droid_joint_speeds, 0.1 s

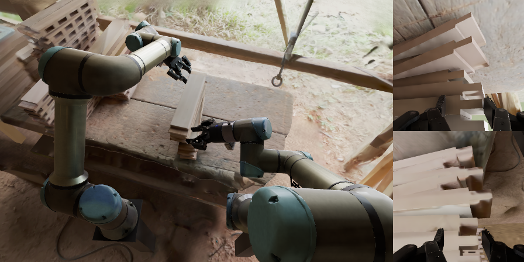R joints 89 -107 155 -160 -38 -62, 300 31 172, 25 78 -57, -95 30 0, 56. L joints 75 -50 71 -91 -143 114, 634 57 175, -39 -72 -57, 88 -48 0, 55. Camera -198 -3 939, 56 1 -83, 4 -100 1

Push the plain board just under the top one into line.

[0.07, -0.02, -0.01, -0.04, -0.02, 0.09, 0.37, -0.04, 0.00, -0.04, 0.08, 0.03, 0.05, 0.37]
